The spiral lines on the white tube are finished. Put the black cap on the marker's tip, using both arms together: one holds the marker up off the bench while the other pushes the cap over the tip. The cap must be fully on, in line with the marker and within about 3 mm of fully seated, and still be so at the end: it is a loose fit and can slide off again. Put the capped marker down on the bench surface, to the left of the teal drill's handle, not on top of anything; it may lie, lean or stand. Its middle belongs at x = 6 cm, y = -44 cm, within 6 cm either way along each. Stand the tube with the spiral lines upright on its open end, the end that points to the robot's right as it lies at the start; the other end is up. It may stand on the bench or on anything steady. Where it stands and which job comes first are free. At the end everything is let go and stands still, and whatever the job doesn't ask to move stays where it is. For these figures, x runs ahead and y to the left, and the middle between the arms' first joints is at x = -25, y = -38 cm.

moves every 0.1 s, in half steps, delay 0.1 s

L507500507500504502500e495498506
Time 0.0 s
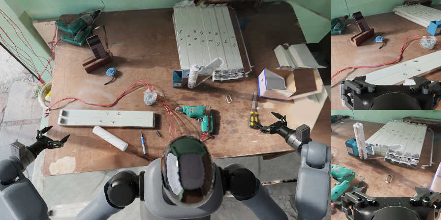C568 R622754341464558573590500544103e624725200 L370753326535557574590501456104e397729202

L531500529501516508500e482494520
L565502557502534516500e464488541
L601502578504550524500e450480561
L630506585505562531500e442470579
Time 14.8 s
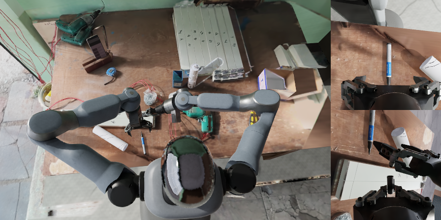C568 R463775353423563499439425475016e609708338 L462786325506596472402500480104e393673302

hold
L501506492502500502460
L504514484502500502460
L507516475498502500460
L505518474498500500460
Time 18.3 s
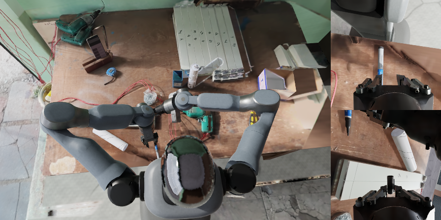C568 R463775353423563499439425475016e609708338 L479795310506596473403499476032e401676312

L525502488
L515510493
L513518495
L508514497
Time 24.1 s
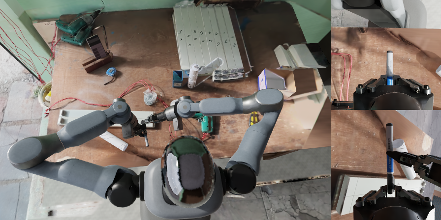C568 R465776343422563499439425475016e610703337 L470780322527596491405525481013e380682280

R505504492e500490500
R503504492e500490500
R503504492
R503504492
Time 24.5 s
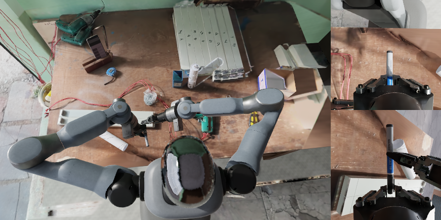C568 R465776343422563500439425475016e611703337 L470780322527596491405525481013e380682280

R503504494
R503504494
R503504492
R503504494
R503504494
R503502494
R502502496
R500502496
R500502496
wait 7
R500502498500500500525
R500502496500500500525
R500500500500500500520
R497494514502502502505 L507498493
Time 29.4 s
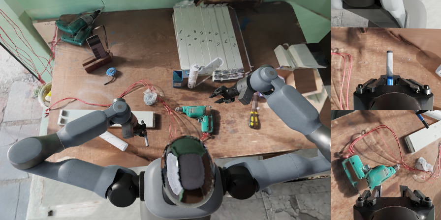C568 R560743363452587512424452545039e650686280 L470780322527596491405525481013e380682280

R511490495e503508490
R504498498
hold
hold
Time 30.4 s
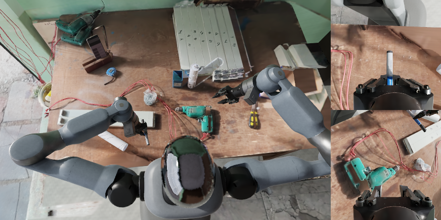C568 R563741361450586511426451546039e651688277 L470780325524597492405522478013e383680286

L546502585498482520490e574472622
L579502580496480518490e595482634
L612504569497480514490e611496634
L640506544493484509490e624512627
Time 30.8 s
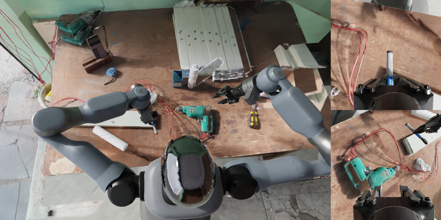C568 R563741361450586511426451546039e651688277 L483779340512599492407509465013e399675309

L655506515489486505490e629526613
L658506491486486503490e625536593
L643504474486488501490e612538569
L611502471488492499490e586532547
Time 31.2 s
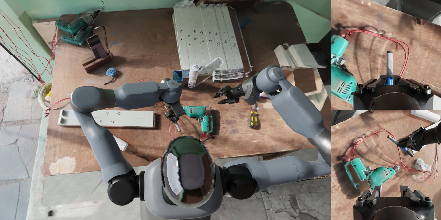C568 R563741361450586511426451546039e651688277 L515780341509598485410502456013e424679331

L566500478492494499490e552522525
L527500495e521512510
L506502501
hold
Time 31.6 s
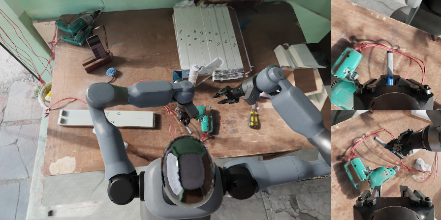C568 R563741361450586511426451546039e651688277 L527779337510598481412500453014e435683336

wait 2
L502514500498500500490
L502524500496500498490
L500530500
L496530502496500500490
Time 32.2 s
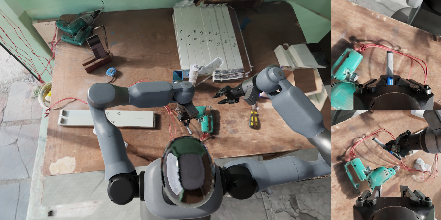C568 R563741361450586511426451546039e651688277 L527782337511597479412500453014e435685337

L498528502
L498530502496498498490e504506502
L500530498e504506502
L496530502496500500490
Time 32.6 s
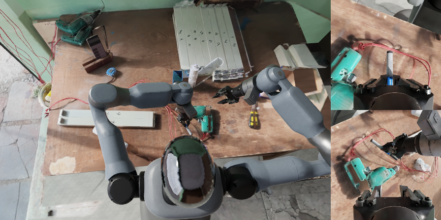C568 R563741361450586511426451546039e651688277 L527788337513596477412500453014e435688338

L498528502
L498530502496500500490
L500530500
L498532500
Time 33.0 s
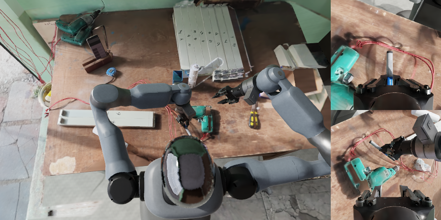C568 R563741361450586511426451546039e651688277 L527793337513596475412500453014e435691338

L498530498
L498526498498500500490
L500518500
L498516502
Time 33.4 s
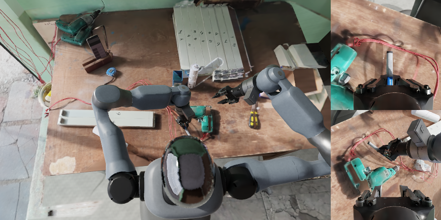C568 R563741361450586511426451546039e651688277 L527798337514596474412500453014e436694339

L500516500e496520500
L498516500e496522500
L500512500
L500510502
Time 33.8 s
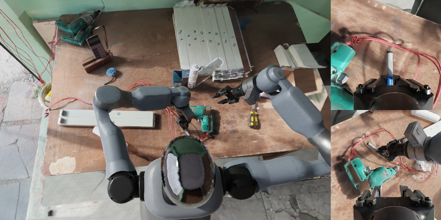C568 R563741361450586511426451546039e651688277 L527801337513596474412499453014e436697339

L500512500
L500510500
L498506500
hold
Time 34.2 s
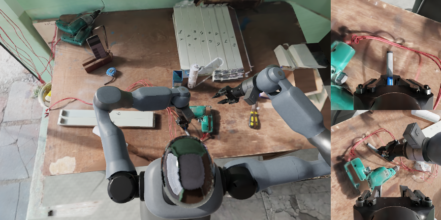C568 R563741361450586511426451546039e651688277 L527802337514595474412499453014e436698339

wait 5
L500502500500500500517
L500502500500500500517
L500500500500500500514
L500500500500500500505
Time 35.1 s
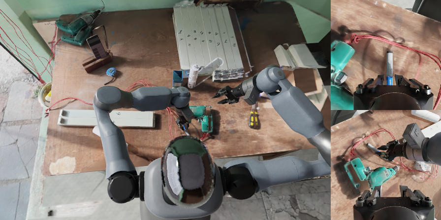C568 R563741361450586511426451546039e651688277 L527802337514596474412499453026e436698339

hold
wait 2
L500480500
L500460500
L502434504
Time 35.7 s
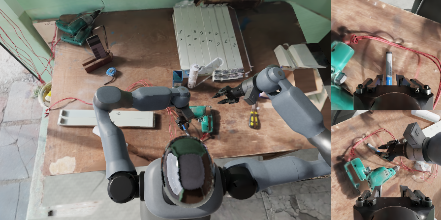C568 R563741361450586511426451546039e651688277 L527800337513595473412499453029e436697339

L499422506
L499418508
L497418508
L499434506502500498540
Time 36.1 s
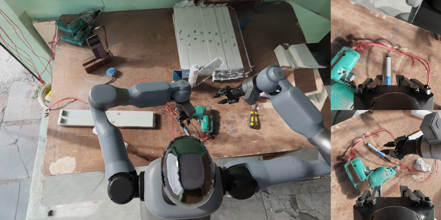C568 R563741361450586511426451546039e651688277 L526786338513595473412499453029e434689337

L499450506502500498540e497454490
L498474500500500500538e503466492
L498490504502500500520
L498500500500500500509
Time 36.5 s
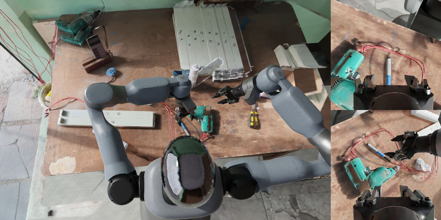C568 R563741361450586511426451546039e651688277 L526777339514596474412500453072e433683336

hold
hold
hold
L485498509500498502500e492496495
L448498533502494504500e469486485
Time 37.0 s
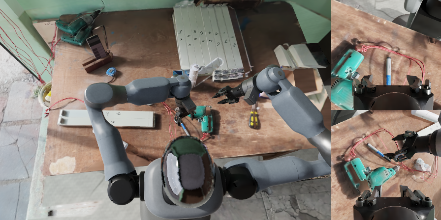C568 R563741361450586511426451546039e651688277 L526777339514596474412500453077e431682335

L395494566503486506500e439476468
L341488589505478509500e411468447
L298484593505474511500e393466427
L265478577503470508500e385470406
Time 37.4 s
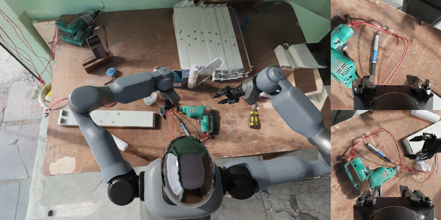C568 R563741361450586511426451546039e651688277 L501776352512597477417497444077e418678326

L246476551499468506500e380478388
L239480518498466502500e384492372
L251492481496468496500e393508361
L272506447495470491500e406526356
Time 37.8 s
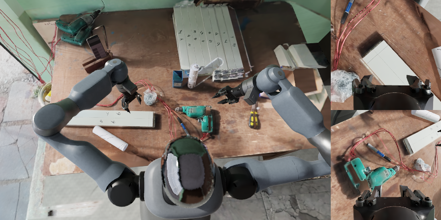C568 R563741361450586511426451546039e651688277 L449772358515597479432494427077e394675303

L306520425495472487500e421542360
L348532413495478485500e440552372
L386542410496482483500e457558389
L423542422496488483500e472554413
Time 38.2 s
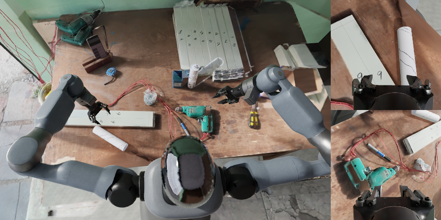C568 R563741361450586511426451546039e651688277 L412777342528594479445497416077e379683275

L450536441497492488500e484546438
L475522467499494492500e492528463
L491508487e497510486
hold
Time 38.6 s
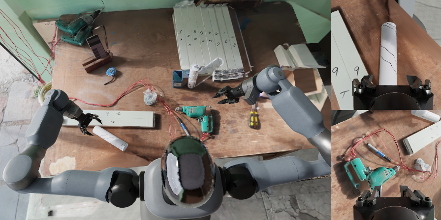C568 R563741361450586511426451546039e651688277 L403784331537591478450500414077e375691263

hold
hold
hold
L502508500
L506518499
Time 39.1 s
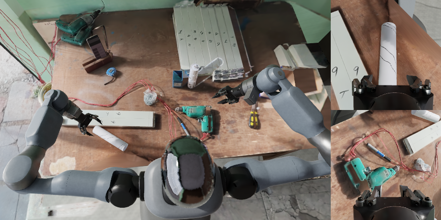C568 R563741361450586511426451546039e651688277 L403784331537590479450500413077e375691263

L509528495500502502500
L511528493e504480517
L513526493e506476519
L509522493
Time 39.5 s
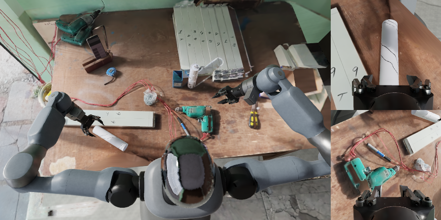C568 R563741361450586511426451546039e651688277 L405789331536591479450500414077e375690264

L509524493
L511526491498502500500
L511528489e504488517
L509524491
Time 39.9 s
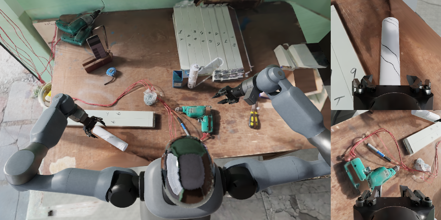C568 R563741361450586511426451546039e651688277 L407794330536591479449500414077e376688266

L505516492
L505512494
L507514493
L507514493e503490510
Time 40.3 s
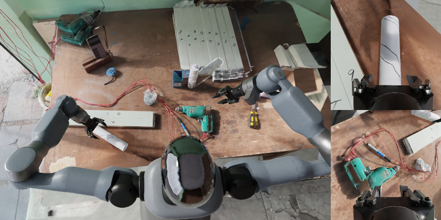C568 R563741361450586511426451546039e651688277 L408797330536591479449500414077e376687268

L505514494e503490510
L504510496
L504512496
L504510496
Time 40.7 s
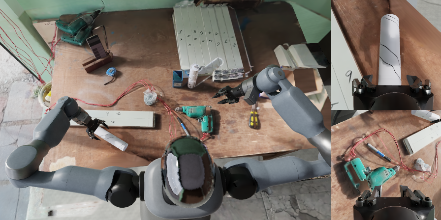C568 R563741361450586511426451546039e651688277 L408799329536591478449500414077e377686269

L502504498
hold
hold
hold
L502500500500500500460
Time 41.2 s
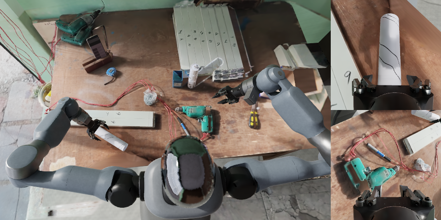C568 R563741361450586511426451546039e651688277 L409800328536591478449500414077e377686269

L502500500500500500460
L502500500500500500460
L500500500500500500460
L500500500500500500460
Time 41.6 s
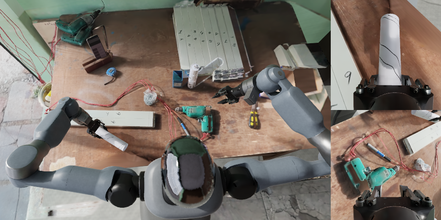C568 R563741361450586511426451546039e651688277 L409800328536591478449500414049e377686269

L500500500500500500460
hold
L502474500502502498490
L504446502504502498490
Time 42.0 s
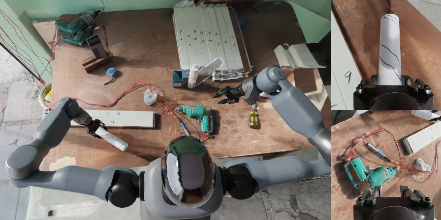C568 R563741361450586511426451546039e651688277 L409799328536591478449500414048e376687268

L516448518520506498490
L527466527533510495490
L526472523537510496490e494648399
L514466523538506502490e514686403
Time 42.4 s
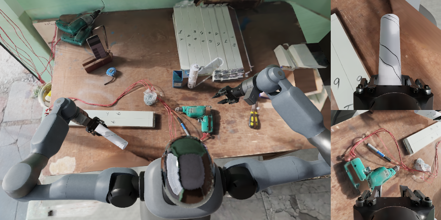C568 R563741361450586511426451546039e651688277 L410791331536593491445513418048e375699254

L513460527540502502490
L502454524542502504490
L497462510539502510490
L500464504537500510490
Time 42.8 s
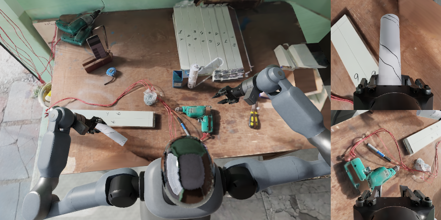C568 R563741361450586511426451546039e651688277 L410785336532593517442533425048e380727237

L504460502537502512490e541550432
L502460502537504514490e541536432
L506464497535506515490
L509466495535506515490
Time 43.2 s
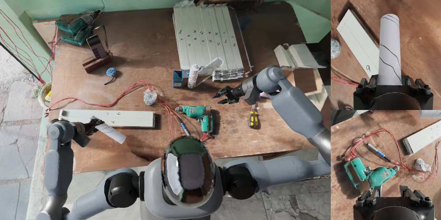C568 R563741361450586511426451546039e651688277 L409777337524588541437546437048e389738222

L512464497535510515490e554534439
L510462499532512517490e531454413
L505470490528512519490
L505478486526516519490
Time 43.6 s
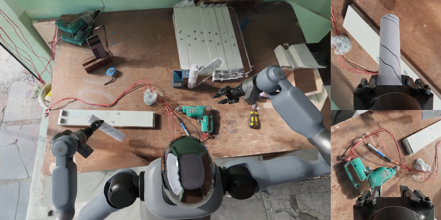C568 R563741361450586511426451546039e651688277 L410770337516577561428552454048e398740208

L504482484524518518490e530406421
L499484486522518520490
L497484488522518520490
L499484490522520520490e540482460
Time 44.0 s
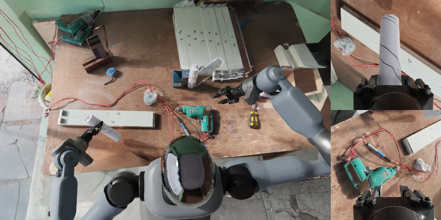C568 R563741361450586511426451546039e651688277 L409765336514566574415546475048e405724193

L497486490522522518490e533480467
L493488491520524518490
L487492489518522518490
L487494489518522518490e510450483
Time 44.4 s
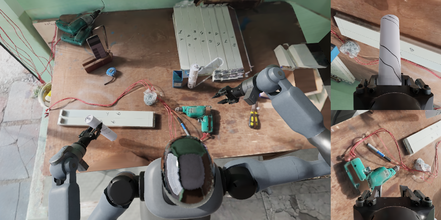C568 R563741361450586511426451546039e651688277 L408761335519556581406535498048e411721186

L489498487518524518490e499436486
L489504485516524520490
L490506483516524518490
L492510481514526517490
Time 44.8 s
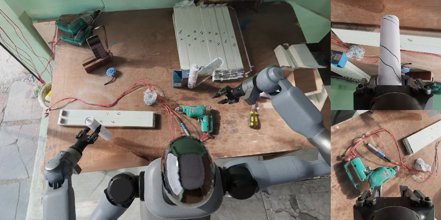C568 R563741361450586511426451546039e651688277 L408760333528547584404519521048e412714184

L490514483511520515490
L493512485507516509490
L497510488505514507490
L497510490505510509490
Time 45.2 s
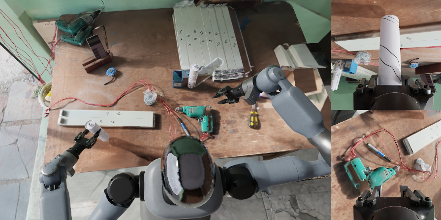C568 R563741361450586511426451546039e651688277 L407761330536543583407507537048e412713184

L499510490505510509490
L499508488505512507490
L495508493504508504490
L494506497
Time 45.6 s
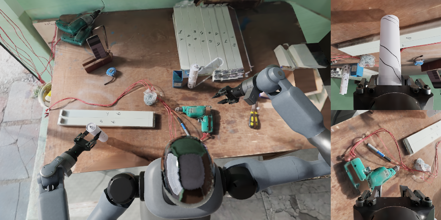C568 R563741361450586511426451546039e651688277 L407762329540542581411500545048e411713185

hold
hold
hold
L500508500
L500514500
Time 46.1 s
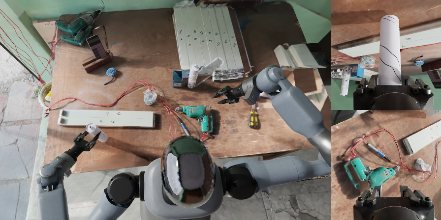C568 R563741361450586511426451546039e651688277 L407763328541542581411500545048e411713185

L498514502
L498512502
L498512502
L498510502
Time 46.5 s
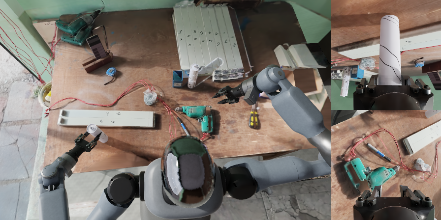C568 R563741361450586511426451546039e651688277 L407766328541542581411500545048e411713185

L498508502
L498508502
L498506502
hold
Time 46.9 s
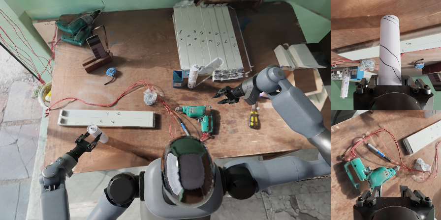C568 R563741361450586511426451546039e651688277 L407768328541542581411500545048e410714185

hold
hold
L500500502500498500537
L500500500500498500537
L502500498500500498533
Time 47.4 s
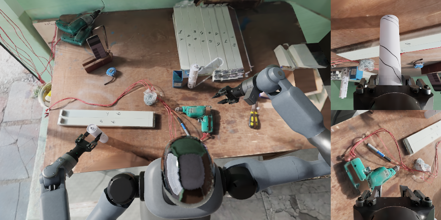C568 R563741361450586511426451546039e651688277 L406768329540542581411499545061e410714185

L502500500500500500515
hold
hold
hold
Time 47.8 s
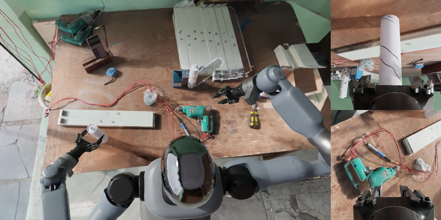C568 R563741361450586511426451546039e651688277 L407768328540542581411500545084e411714185

hold
L490488481
L480478462
L469462447
L466450440
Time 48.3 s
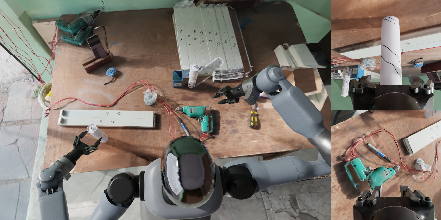C568 R563741361450586511426451546039e651688277 L405764323541542581411500545084e414712183

L469454451
L475464463
L488482483
L493498493
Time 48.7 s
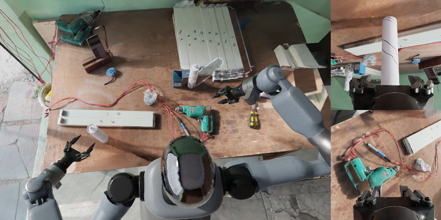C568 R563741361450586511426451546039e651688277 L400755315540542581411499545084e420709179

hold
hold
hold
hold
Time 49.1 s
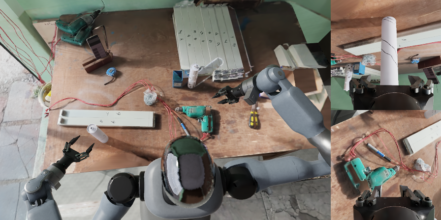C568 R563741361450586511426451546039e651688277 L400755314540542581411499545084e420708178

hold
hold
hold
hold
